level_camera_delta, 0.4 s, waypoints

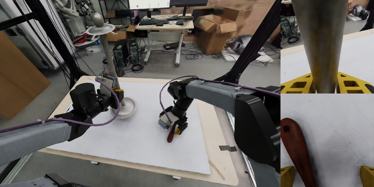R 107 540 256, -33 90 -27, -66 -2 75, 74. L -128 373 367, 46 28 84, 87 0 -48, 19. Camera 555, -6 74 67, 100 8 0

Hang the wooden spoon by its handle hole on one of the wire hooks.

R490501508498501499481 L500500500500500500482
